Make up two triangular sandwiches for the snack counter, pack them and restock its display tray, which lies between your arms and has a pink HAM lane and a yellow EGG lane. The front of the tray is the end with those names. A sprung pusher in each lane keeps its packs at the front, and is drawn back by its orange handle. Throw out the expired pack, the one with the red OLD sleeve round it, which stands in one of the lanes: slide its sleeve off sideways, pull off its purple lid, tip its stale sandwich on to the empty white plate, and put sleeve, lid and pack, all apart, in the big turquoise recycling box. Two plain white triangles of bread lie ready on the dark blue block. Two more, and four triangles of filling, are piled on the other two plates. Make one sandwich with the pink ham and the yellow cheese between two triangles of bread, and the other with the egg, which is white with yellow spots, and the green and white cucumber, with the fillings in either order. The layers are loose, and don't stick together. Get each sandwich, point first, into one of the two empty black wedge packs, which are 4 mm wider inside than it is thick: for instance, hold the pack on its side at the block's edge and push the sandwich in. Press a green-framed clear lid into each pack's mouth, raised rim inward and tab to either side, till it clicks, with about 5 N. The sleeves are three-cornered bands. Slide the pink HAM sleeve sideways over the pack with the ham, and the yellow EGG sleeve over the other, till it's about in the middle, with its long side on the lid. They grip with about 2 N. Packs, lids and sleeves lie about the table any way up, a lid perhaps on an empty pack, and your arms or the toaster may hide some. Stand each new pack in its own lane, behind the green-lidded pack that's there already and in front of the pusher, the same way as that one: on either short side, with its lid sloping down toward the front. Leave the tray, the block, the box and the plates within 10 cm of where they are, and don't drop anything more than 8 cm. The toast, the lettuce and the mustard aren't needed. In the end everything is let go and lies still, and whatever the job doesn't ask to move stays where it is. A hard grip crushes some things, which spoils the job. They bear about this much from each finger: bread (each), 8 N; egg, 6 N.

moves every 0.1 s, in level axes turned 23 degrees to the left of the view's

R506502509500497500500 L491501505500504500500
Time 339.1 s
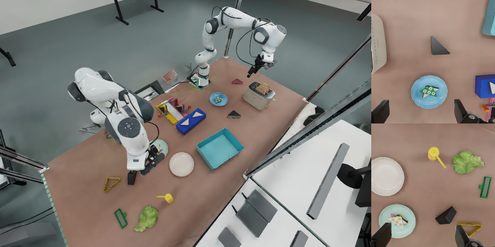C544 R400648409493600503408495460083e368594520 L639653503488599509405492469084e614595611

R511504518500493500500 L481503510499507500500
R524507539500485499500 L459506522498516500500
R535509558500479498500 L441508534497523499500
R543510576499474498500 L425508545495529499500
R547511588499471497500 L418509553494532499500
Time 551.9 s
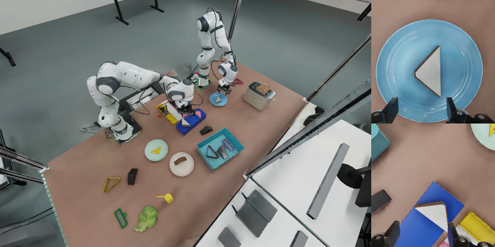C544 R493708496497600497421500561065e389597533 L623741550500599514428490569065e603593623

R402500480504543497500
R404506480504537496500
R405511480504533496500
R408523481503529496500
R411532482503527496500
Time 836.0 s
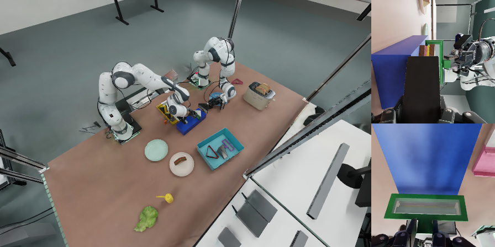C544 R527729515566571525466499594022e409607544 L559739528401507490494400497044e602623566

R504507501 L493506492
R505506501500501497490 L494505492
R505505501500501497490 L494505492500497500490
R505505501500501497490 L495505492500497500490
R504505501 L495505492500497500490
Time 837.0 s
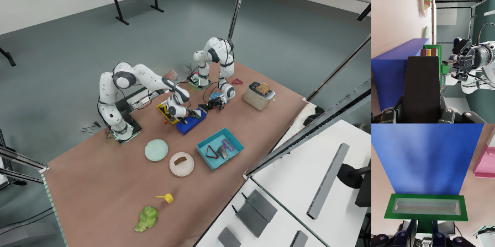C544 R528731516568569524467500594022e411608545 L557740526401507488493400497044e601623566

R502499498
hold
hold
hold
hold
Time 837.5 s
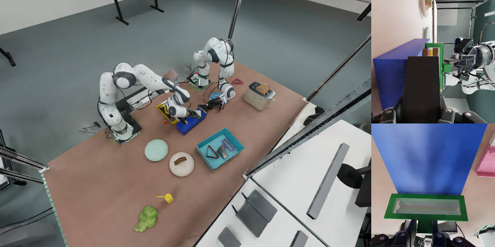C544 R528731515568569523467500594022e411608544 L557741526401507488493400496044e601624566

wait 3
R501500501
R501501501
R502502501
R503503501
R504503501
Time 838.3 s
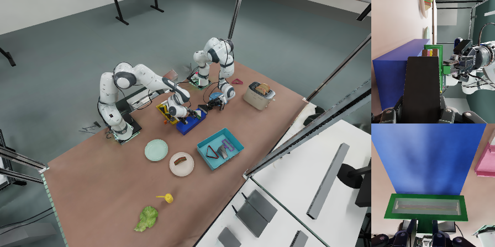C544 R528731516568569524467500594022e411608544 L557741526401507488493400497044e601624566

R506503502
R507502502
R508502502
R508501502
R509501502
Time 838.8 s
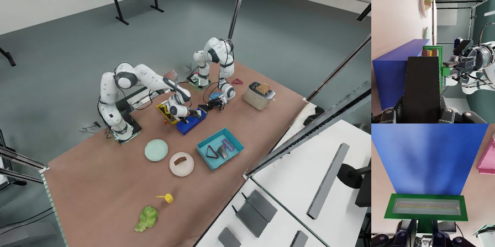C544 R531731516569569524466501594022e413609545 L557741525401507488493400497044e601624566

R509502503
R509502503
R508502503
R506502502
R505502501
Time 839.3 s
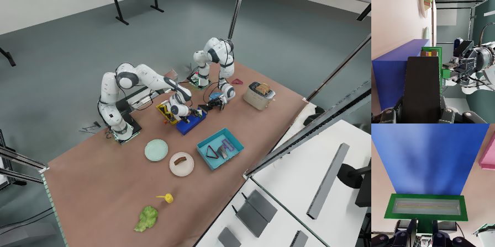C544 R533731518569568525466501594022e414611545 L557740525401507488494400497044e601624566

R503502500
R502502500
hold
hold
hold
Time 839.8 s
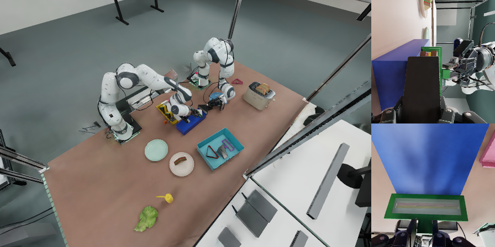C544 R534731518569568524466500594022e414611545 L557740525401507488494400497044e601624566

hold
R499502500
R498502500
R498502500
R498502500
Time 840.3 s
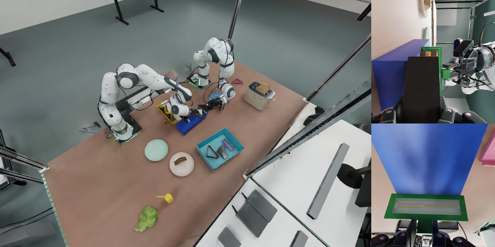C544 R534731518569568524467500594022e414611545 L557740525401507488494400497044e601624566

R498502500
R498502500
R498502500
R498502500
R498502500
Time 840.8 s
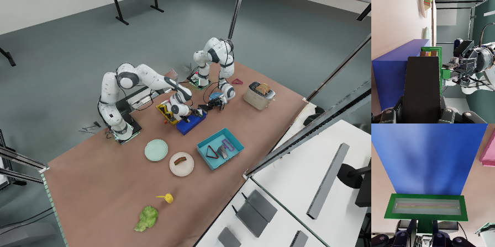C544 R534732518569569524467500594022e414611546 L557740525401507488494400497044e601624566

R498502500
R498501500
R499501500
R500501500
R502501501
R504502502
R507502503
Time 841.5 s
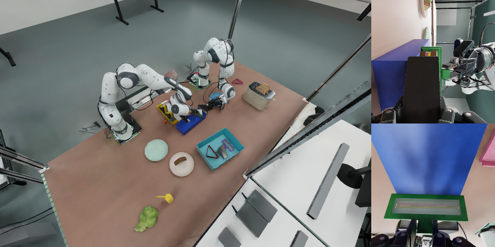C544 R535731518568569524467500594022e415611546 L557740525401507488494400497044e601624566

R509502504
R511502505
R512502505
R512502505
R512502505
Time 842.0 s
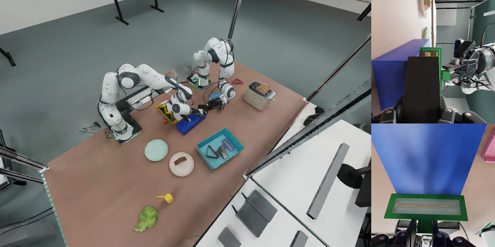C544 R537732519568569523467500595022e416612546 L557740525401507488494400497044e601624566

R512502505
R512502505
R512501505
R511501505
R509501505
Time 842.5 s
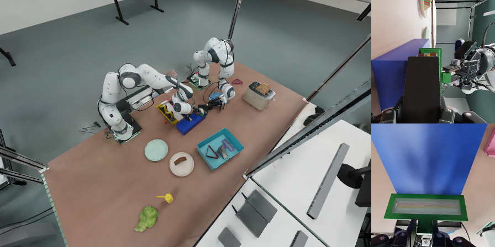C544 R540732519568569523467500595022e417614547 L557740526401507488494400497044e601624566

R507501504
R506501503
R505501503
R504501502
R502501502
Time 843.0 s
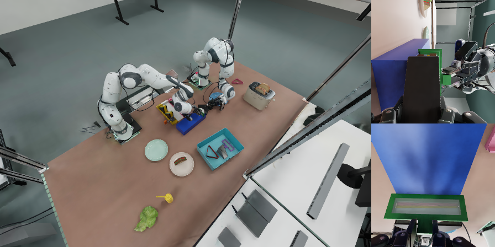C544 R541732520568569524467500594022e418614548 L557740526401507488494400497044e601624566

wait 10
R500501500
R501501500
R503501501
R505501502
R507501503
R509501503
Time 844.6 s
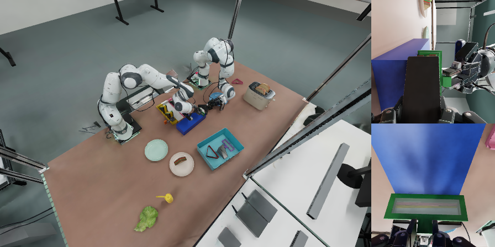C544 R543732521568569524467500594022e418615548 L557740526401507488494400497044e601624566

R510502502
R510502502
R510502502
R510502502
R510501502
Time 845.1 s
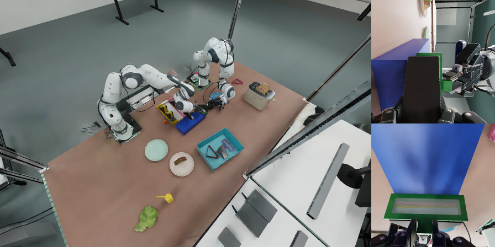C544 R546732523568569524466500594022e420616548 L557740526401507488494400497044e601624566

R510502501
R509501501
R509501501
R507501500
R505501500
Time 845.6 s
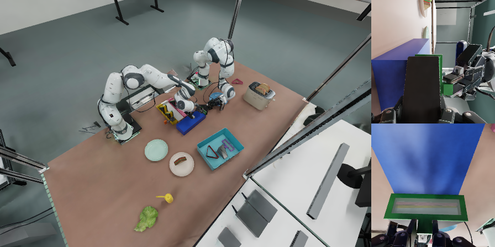C544 R548732523568569524466500594022e421618549 L557740526401507488494400497044e601624566

R503501499
R502501499
R502501499
R501501499
R501501499
R501501499
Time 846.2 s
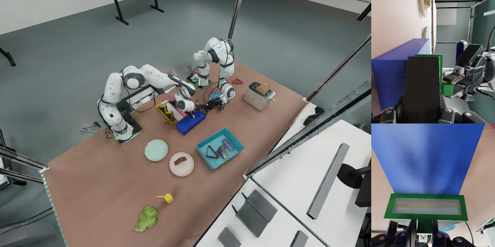C544 R549732524568569524467500594022e421618549 L557740526401507488494400497044e601624566

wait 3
R499501499
hold
hold
R499501499
R498500499500500499490
R497499498501500498490 L500499500
R494496498501499496490 L500496500499500501490
R492493497502498495490 L500494500499500502490
R489490497503497493490 L500492500498500503490
R486486496504496491490 L501489500498499505490
R483483496504496490490 L501487500498499505490
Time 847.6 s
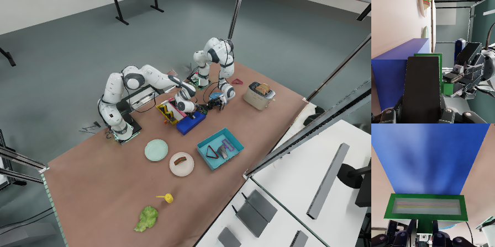C544 R549732523570566526465500594022e421618548 L557740526401506488494400498044e601624566

R480480496504496489490 L501485500498499506490
R479477497504497490490 L501485499498499506490
R479474498504497490490 L502486498498499506490
R481473499504498491490 L503487498499499505490
R484473500504498491490 L503489497499499505490
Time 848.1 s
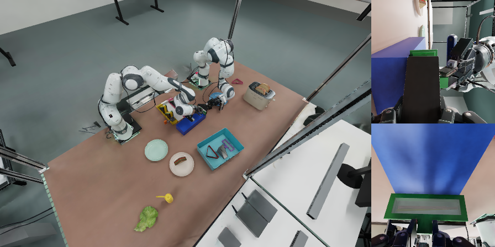C544 R545731522572562531461499592022e420616545 L556739527401504489496400498044e601624566

R488473500503499492490 L505490497499499504490
R491473500503500492490 L507491496499499504490
R493473500502500492490 L508491495499498503490
R494474500502500492490 L509492495499498503490
R494475500502500493490 L508493495500498503490
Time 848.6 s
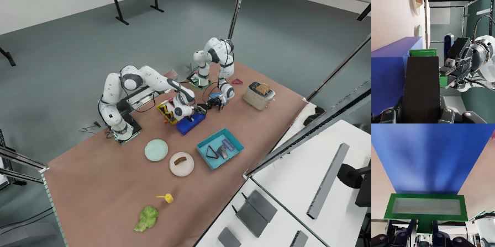C544 R544730522574560532461499592022e419615545 L556737527401501488499400499044e601624566

R494478501502499494490 L507495496
R495481502501499495490 L505499498
R498483502501499496490 L503504499
R501487501 L500505501
R502493500 L498505501
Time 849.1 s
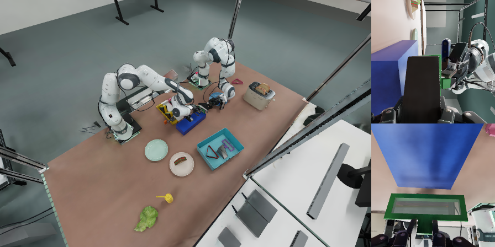C544 R542724522576556533460500592022e415612543 L558735526401498486502400499044e603624565

R503499499 L498505501
R503503499 L498505500
R502505499 L498505500
R502505499 L498504500
R502505499 L498503500
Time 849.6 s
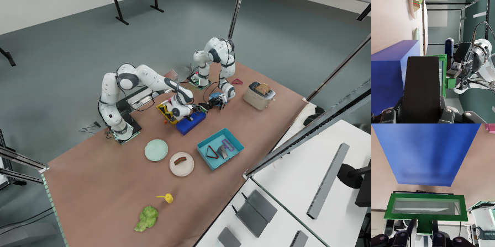C544 R542723522576555533460500592022e415611543 L558736526401500487500400499044e603624565

R502505499 L498502501
R502505499 L498501500
R503504499
R503503499
R503501499
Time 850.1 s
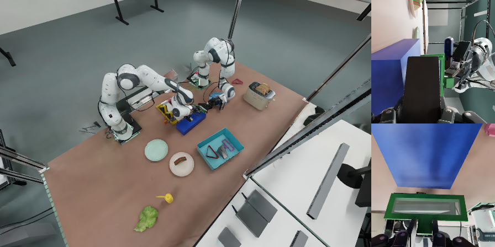C544 R541725522576556533460499592022e415611543 L557736526401500488500400499044e602624565

R504499499
R504498499
R504498499
R503500499
hold
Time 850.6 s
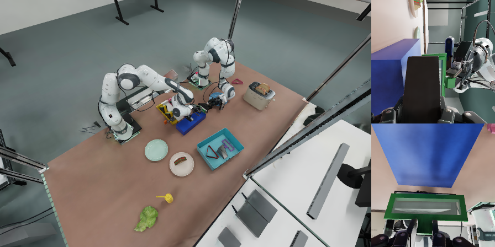C544 R542724522576555533460500592022e415612543 L557736526401500488500400499044e602624565

hold
hold
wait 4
L503498501
L506497502
L511492503
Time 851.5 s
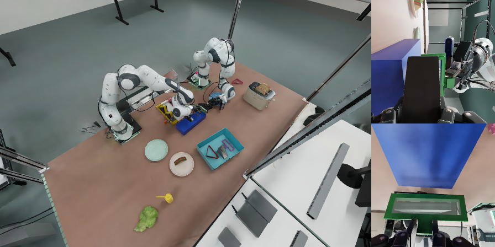C544 R543725522576556533460500592022e416612544 L558736526401500487500400499044e603624565

L516488505
L518471506500501505490
L518455505501501509490
L516432500502501515490
L514416496502501519490
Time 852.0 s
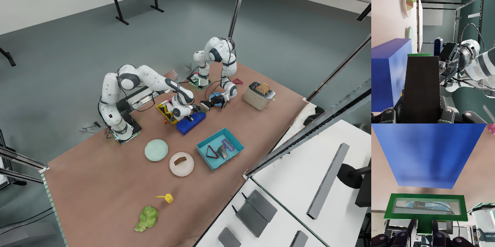C544 R543725522576556533460500592022e416612544 L563727526401492488508400497044e605622567

L511405494502502522490
L510402495502502523490
L508408496503504525490
L505415498503506526490
L502426498504508528490
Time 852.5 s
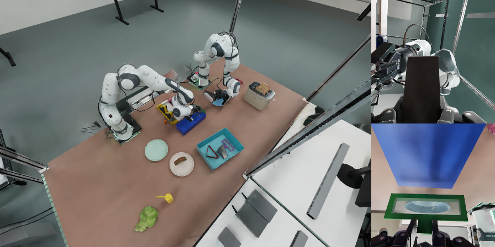C544 R543725522576556533460500592022e416612544 L565696523407463492537408491044e610617572

L500434495504509530490
L499440492504509531490
L500445489505509532490
L501450488505509533490
L503452488505510534490
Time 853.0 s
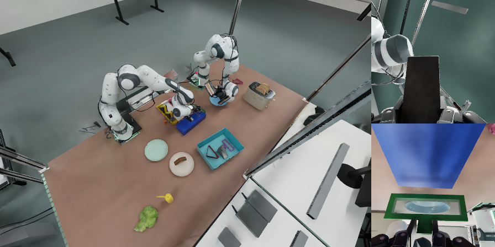C544 R543725522576556533460500592022e416612544 L564673522427432500567429478044e611619569

L504457489502506530490
L505461489499501526490
L506471491491489517490
L508479493485479509490
L509487495479468502490
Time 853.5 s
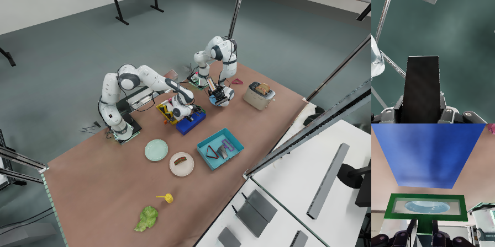C544 R543725522576556533460500592022e416612544 L563662520445416504583445486044e609623566

L508492497475461497490
L506493498473457494490
L503493500472456492490
L498493502472455490490
L495492504472455489490
